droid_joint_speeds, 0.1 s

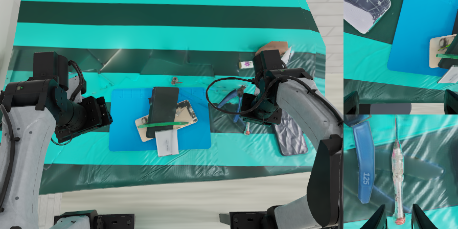R joints 5 99 60 -51 -1 18, 289 -203 39, 1 2 -100, -23 -97 -2, 25. L joints 4 80 65 -70 11 -14, 249 213 143, 10 -19 -98, 28 -94 21, 81. Camera 53 27 814, 31 -1 -95, -2 -100 0

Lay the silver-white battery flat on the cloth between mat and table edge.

[-0.02, -0.21, 0.11, -0.21, -0.13, -0.02, 0.74, -0.77, -0.30, -0.37, 0.29, -0.36, -0.60, 0.19]
